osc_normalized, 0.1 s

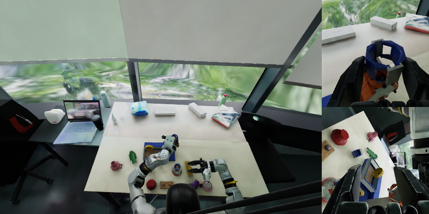R 260 -79 203, 0 97 -26, 50 22 84, 38. L 417 8 240, 89 -36 -27, -37 -93 2, 40. Camera -73 66 1016, 70 4 -71, 6 -100 0

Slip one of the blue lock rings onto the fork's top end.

[0.000, 0.000, 0.000, 0.000, 0.000, 0.000, 0.06, 0.002, 0.003, -0.014, -0.002, 0.002, 0.007, 1.00]
